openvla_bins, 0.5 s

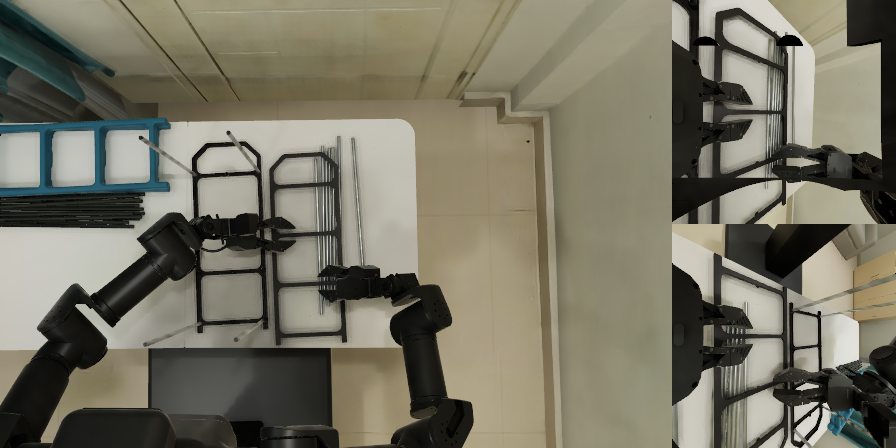R -29 153 1392, -67 10 74, -5 -99 9, 32. L -123 28 1409, 74 3 67, 5 99 -10, 31. Camera 1434, 0 -9 -100

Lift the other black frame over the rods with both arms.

124 129 132 128 128 128 0 131 128 130 128 128 128 0
